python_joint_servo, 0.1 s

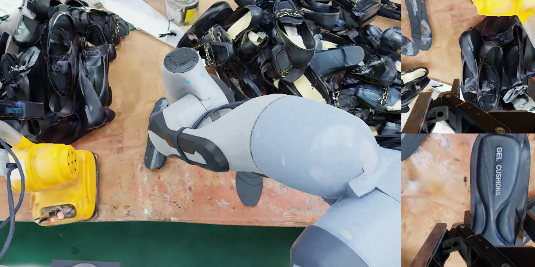R joints 42 12 -4 -126 0 138 -4, 438 28 126, 1 -2 -100, -66 75 -2, 68. L joints -7 -63 15 -158 13 124 -3, 351 364 390, 46 -1 -89, -3 100 -2, 87. Camera 69 -18 952, 40 2 -92, 4 -100 0
right.servo_j([0.728, 0.208, -0.077, -2.200, -0.007, 2.408, -0.064])
right.gripper.move(0.068)
left.servo_j([-0.117, -1.098, 0.266, -2.762, 0.235, 2.165, -0.044])
left.gripper.move(0.087)

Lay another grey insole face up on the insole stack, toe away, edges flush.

right.servo_j([0.786, 0.336, -0.081, -2.076, -0.008, 2.418, 0.223])
right.gripper.move(0.044)
left.servo_j([-0.114, -1.116, 0.261, -2.775, 0.246, 2.155, -0.048])
left.gripper.move(0.088)
